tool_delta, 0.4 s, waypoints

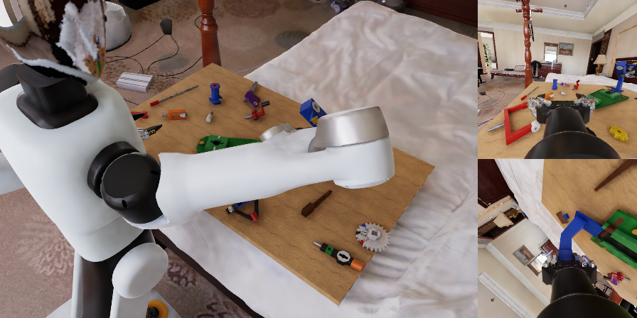R 265 741 902, 55 35 76, -68 71 17, 41. L -280 805 1012, 71 13 69, 70 -9 -70, 101. Camera 1003, 0 70 72, 100 0 0

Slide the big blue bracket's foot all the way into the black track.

R493512495499500500459
